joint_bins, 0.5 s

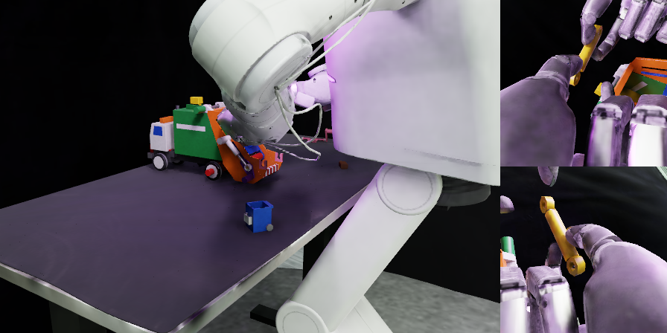R joints 51 -46 9 113 -18 -38 16, 414 19 244, 29 92 25, -79 8 61, 11, tips -36 -85 195, -33 -102 194, -18 -75 99, 1 -78 91, 19 -87 80. L joints 43 -63 11 120 6 -19 20, 387 63 215, 40 -84 37, 53 -11 -84, 35, tips -45 74 198, -43 117 198, -17 75 101, 3 76 93, 21 82 84. Camera -227 922 338, 54 -80 -26, -83 -56 0

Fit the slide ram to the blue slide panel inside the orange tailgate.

128 128 128 128 128 128 128 0 128 128 128 128 128 128 128 128 128 128 128 128 128 128 128 144 111 129 124 118 139 96 103 128 128 128 128 128 128 128 128 128 128 128 128 128 128 128
